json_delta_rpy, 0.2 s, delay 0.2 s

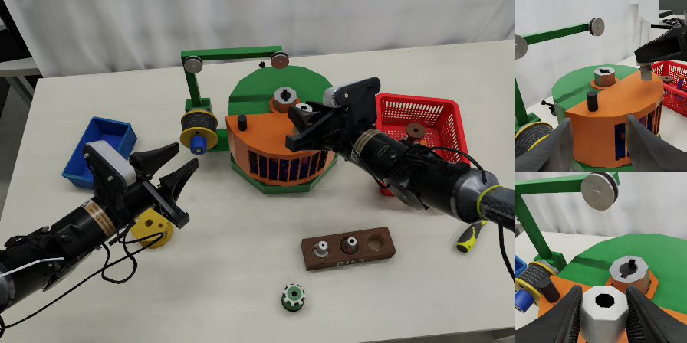R 400 -60 220, 76 56 -33, 50 -82 -27, 28. L 305 131 231, 74 -66 -15, -67 -75 -2, 34. Camera -6 8 716, 51 1 -86, -1 -100 -2

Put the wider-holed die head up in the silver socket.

{"right": {"position": {"x": 19.5, "y": 9.2, "z": -2.4}, "rotation": {"roll": -0.8, "pitch": -4.0, "yaw": 4.4}, "grip": 0.17}, "left": {"position": {"x": 1.0, "y": 0.6, "z": -0.4}, "grip": 0.35}}
